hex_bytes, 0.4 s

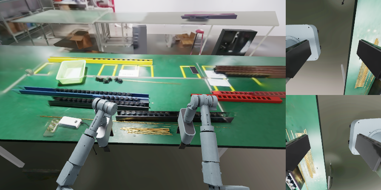R 218 696 409, 0 100 1, -4 1 -100, 88. L -187 715 401, 0 100 -1, 4 1 100, 88. Base. Camera 871, 1 66 75, 100 -1 0

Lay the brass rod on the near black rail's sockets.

800800800800800800013800800800800800800012902801800
